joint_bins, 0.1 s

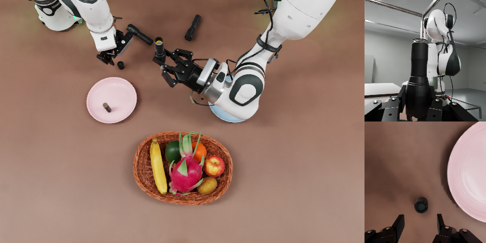R joints 32 -4 17 -162 5 157 -14, 240 -250 69, 0 1 -100, 86 -51 0, 55. L joints -23 42 -13 -107 -100 85 146, 362 -52 272, -44 -84 32, -89 46 0, 37. Camera 856 33 1050, -33 -2 -94, 0 100 -2

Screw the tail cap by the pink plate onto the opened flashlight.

128 128 128 128 128 128 128 159 128 128 128 128 128 128 128 0
